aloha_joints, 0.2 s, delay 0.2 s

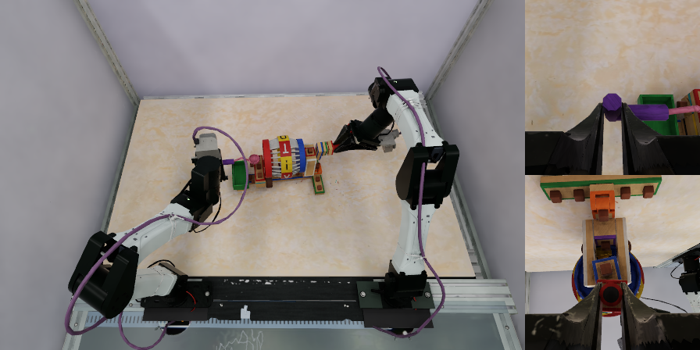R joints 4 124 118 -87 -27 87, 398 -171 157, -10 46 -88, -99 -11 6, 17. L joints -29 72 33 19 -32 -11, 361 205 153, 95 8 -29, 9 -100 1, 16. Camera -157 25 959, 50 4 -87, 1 -100 -4
[-0.508, 1.254, 0.582, 0.335, -0.559, -0.191, 0.16, 0.066, 2.170, 2.060, -1.523, -0.479, 1.514, 0.18]

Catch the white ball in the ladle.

[-0.508, 1.254, 0.582, 0.335, -0.559, -0.191, 0.01, 0.052, 2.220, 2.095, -1.462, -0.515, 1.519, 0.04]
